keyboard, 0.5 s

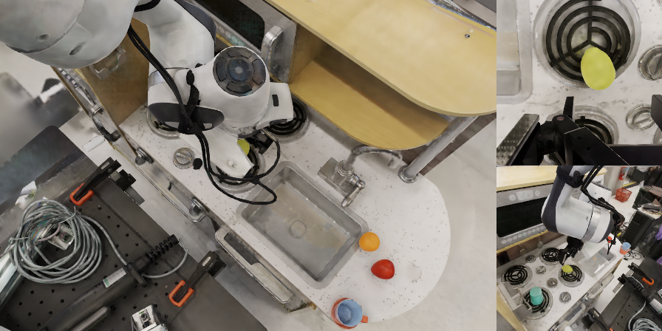R -14 792 380, -2 98 19, -80 -13 59, 71. Camera 960, 0 93 37, 100 0 0

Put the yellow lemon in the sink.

> f1 s1 x1
